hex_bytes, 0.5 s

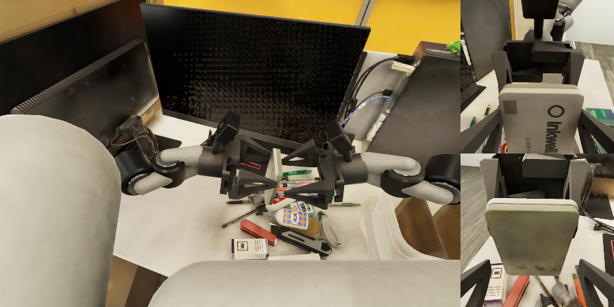R 116 359 282, -96 28 6, 6 1 100, 79. L 77 338 283, 99 10 -8, -8 -2 -100, 69. Base. Camera 538, 0 72 69, 100 0 0

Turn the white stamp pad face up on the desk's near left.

77E8AC4A779A4A782320D6968C46D88813EB77F4DD800800800
